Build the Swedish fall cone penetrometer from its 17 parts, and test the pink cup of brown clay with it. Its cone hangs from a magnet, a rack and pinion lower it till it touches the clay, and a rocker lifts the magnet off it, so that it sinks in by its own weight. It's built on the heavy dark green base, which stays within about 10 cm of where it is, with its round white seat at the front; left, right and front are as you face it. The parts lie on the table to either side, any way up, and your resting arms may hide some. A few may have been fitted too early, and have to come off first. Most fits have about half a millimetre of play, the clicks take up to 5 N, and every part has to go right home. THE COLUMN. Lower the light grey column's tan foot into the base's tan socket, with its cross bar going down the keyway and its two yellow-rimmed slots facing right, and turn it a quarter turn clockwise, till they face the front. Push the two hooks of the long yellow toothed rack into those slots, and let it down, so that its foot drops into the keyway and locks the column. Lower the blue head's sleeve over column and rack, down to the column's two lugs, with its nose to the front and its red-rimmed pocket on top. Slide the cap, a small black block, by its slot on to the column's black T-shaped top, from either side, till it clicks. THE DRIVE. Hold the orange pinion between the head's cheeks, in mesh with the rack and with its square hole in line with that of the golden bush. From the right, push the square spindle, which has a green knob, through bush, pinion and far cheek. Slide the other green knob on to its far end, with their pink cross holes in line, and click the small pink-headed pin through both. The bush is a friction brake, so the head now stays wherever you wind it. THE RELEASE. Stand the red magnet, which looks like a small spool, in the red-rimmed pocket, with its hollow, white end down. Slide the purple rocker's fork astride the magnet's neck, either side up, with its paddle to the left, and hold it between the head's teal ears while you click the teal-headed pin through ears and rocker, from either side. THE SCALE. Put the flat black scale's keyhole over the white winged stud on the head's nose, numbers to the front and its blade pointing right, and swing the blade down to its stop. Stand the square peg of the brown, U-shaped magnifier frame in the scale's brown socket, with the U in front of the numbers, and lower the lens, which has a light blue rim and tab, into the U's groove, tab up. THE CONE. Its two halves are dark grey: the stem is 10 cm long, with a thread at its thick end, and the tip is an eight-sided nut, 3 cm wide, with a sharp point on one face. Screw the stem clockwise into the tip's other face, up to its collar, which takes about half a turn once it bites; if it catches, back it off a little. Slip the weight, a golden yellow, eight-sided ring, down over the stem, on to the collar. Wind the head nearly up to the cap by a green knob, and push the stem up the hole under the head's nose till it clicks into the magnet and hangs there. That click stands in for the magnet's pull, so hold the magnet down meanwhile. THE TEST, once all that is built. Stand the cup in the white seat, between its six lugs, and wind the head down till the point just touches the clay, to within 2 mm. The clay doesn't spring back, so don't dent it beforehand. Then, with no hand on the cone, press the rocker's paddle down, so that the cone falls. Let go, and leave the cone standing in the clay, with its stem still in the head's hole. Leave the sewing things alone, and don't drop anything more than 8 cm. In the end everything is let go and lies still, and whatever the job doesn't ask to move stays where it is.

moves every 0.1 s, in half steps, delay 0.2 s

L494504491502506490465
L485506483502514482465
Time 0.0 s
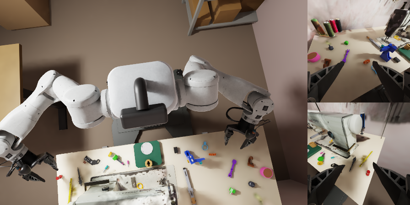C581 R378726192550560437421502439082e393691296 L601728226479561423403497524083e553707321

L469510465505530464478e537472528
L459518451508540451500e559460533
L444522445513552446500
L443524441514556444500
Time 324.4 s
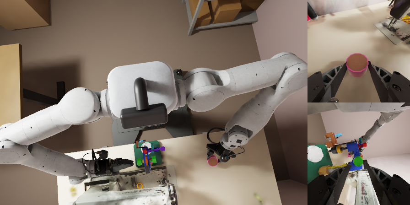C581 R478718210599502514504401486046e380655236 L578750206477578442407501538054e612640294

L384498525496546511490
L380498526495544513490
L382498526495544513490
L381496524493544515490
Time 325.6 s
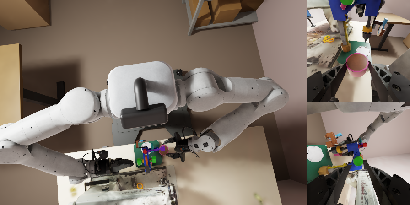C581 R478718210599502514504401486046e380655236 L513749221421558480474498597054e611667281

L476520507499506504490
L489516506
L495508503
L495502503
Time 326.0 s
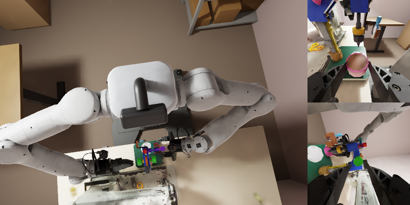C581 R478718210599502514504401486046e380655236 L503753223415551487486501599054e607678279

L497500504
L497500504
L497500504
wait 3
L498504500
L496508499
L488510498
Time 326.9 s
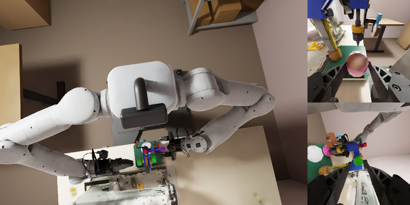C581 R478718210599502514504401486046e380655236 L502754223415551487486501599054e607679278

L478508497500500502490
L468506495
L462504494
L460500494
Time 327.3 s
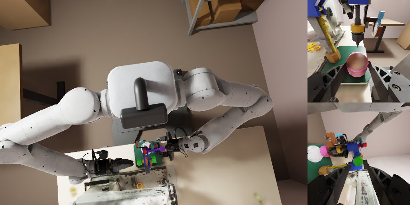C581 R478718210599502514504401486046e380655236 L500755223414550487486501599054e606681278

L462498494
L470496496
L478496497
L490498498
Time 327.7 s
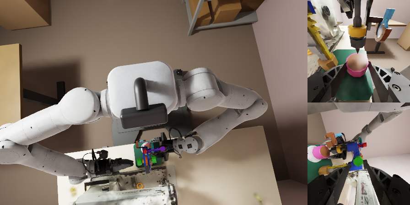C581 R478718210599502514504401486046e380655236 L493756222414550487486501599054e603686275

L496498499
hold
hold
L500500498
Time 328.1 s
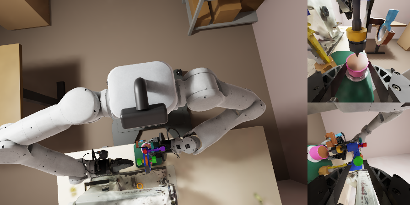C581 R478718210599502514504401486046e380655236 L490756222414550487486501599054e602687275

L500502498
L502504498
L502506498
L502506498
L502508500
L502508500
L502508500
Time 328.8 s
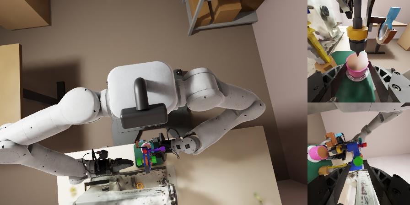C581 R478718210599502514504401486046e380655236 L490756221414550487486501599054e602687274

L502504500
L502504502
hold
hold
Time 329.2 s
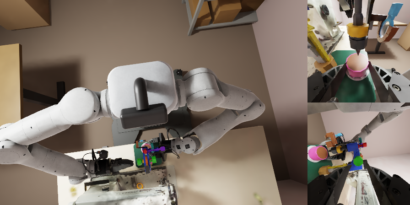C581 R478718210599502514504401486046e380655236 L490757221414550487486501599054e601688274

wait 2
L500502500500500500517
L500500500500500500517
L500500500500500500515
hold
L506496501
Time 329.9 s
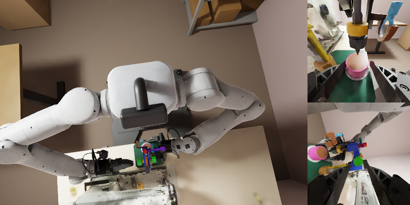C581 R478718210599502514504401486046e380655236 L490757221414550487486501599069e601688274

L512492502
L530482504
L544472505
R506502499498500500500 L563460503495502495460
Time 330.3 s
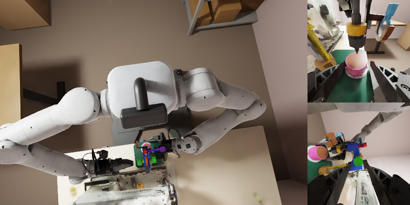C581 R478718210599502514504401486046e380655236 L492756222414550488486501599069e603686275

R512502501496498499500 L571452501493506492460
R522502503495498497500 L573440493484514487460
R530502502493498496500 L570432488480520479463
R529502506 L560418486473532474475
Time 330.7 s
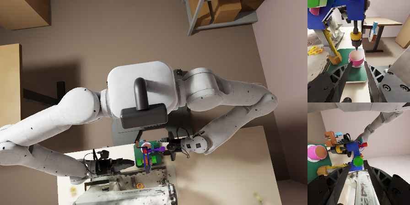C581 R480718210599502514503401488046e381655235 L503749224415552490491504599031e608675279

R527500508 L552412484468538469493
R519500506 L543402482466544468500
R511498504 L534396485466550468500
R505498503 L517394485465554470500
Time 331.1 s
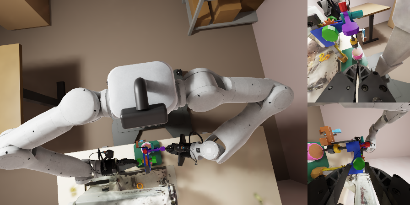C581 R485719210599501514503400490046e382656232 L514736223424564498513519597000e612663281

L504394491469556473500e491528447
L481414502474550480500e484542431
L463434509479542485500
L460470514488530489500
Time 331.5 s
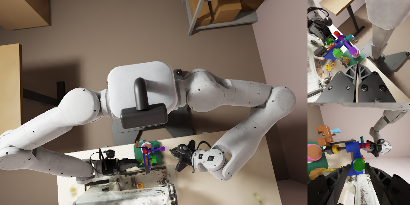C581 R486719210599501515502401490046e383656231 L519715224444582511557529577000e611663273

L461492508491518496500
L476508507496510499500e495492476
L489510504e502480490
L500506500
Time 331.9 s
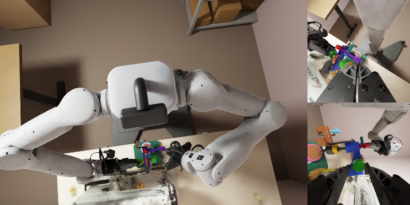C581 R486719211599501515502401490046e383656231 L513710225451586513571530564000e608669262

hold
R500500500500500500460
R500500500500500500460
R500500500500500500468
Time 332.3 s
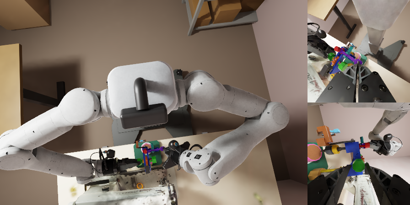C581 R486719211599501515502401490040e383656231 L512711226452586514572531562000e608667261

R500500500500500500472
R500500500500500500472
R500500500500500500472
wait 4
R500502500492500498490
R498502498484500499490
R498504498470500496490
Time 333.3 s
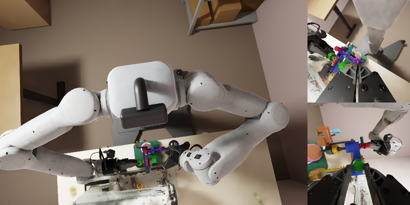C581 R486719211599501515502400491030e383656231 L512711226452586514572531562000e608667261

R498508498460500494490
R498510500454500494490
R498512498450498494490
R498512500450498494490
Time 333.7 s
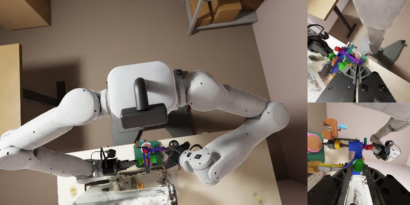C581 R487719211599500515498401515030e383657231 L512711226452586514572531562000e608667261

R498514500450500494490
R498512500454500494490
R498512500456500495490
R498512498468500497490e498512508
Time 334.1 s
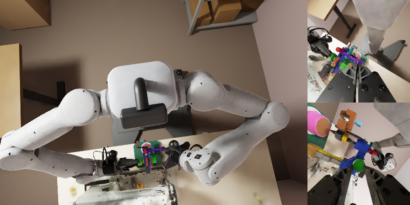C581 R487720210599500515492413549030e383658230 L512711226452586514572531562000e608667261

R498510500480500498490e496512507
R496508499490500500490
R496506499
R498506500
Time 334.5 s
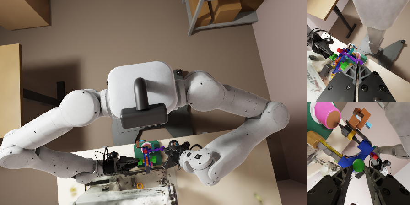C581 R487721210599500516489426566030e383660231 L512711226452586514572531562000e608667261

R498506500
R498506500
R498502500
R498500498
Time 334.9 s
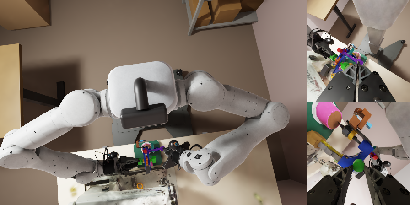C581 R487722210599500516490426567030e383660231 L512711226452586514572531562000e608667261

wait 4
R500500500492500498490
R500502500484500499490
R500504500478500497490
R500504500477500495490
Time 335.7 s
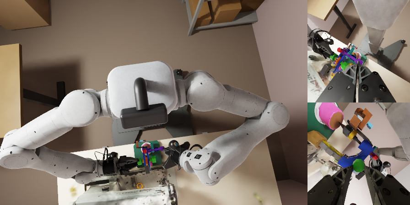C581 R486722210599501516489429569030e383660231 L512711226452586514572531562000e608667261

R500506500478500495490
R500506500480500498490
R500504498490500500490
hold
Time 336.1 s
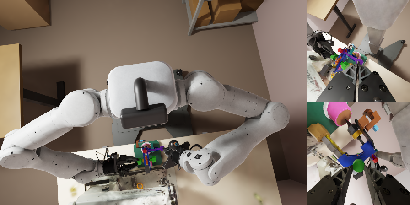C581 R486723210599500516487441580030e383660231 L512711226452586514572531562000e608667261

hold
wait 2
L500506500
L500512500
L500522502500496500500
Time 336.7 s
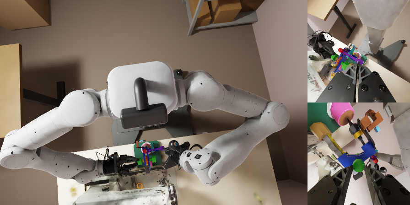C581 R486723210599501516487443581030e383661231 L512711226452586514572531562000e608667261

L500528502498494498500
L499526504e503490505
L499522504e504488501
L502514498
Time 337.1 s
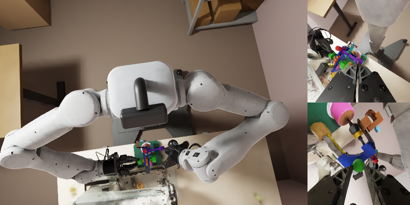C581 R486723210599501516487443581030e383661231 L511715226452587511571531563000e608667262

L503512496
L500510498
L500510500
L500508500
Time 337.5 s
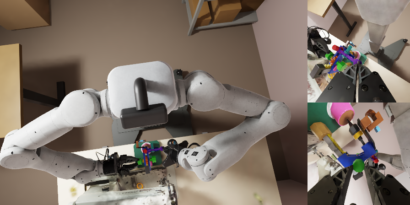C581 R486723210599501516487443581030e383661231 L511718226452587511571531563000e609666262

L500506498
L500504498
L500504498e502490500
Le502490500
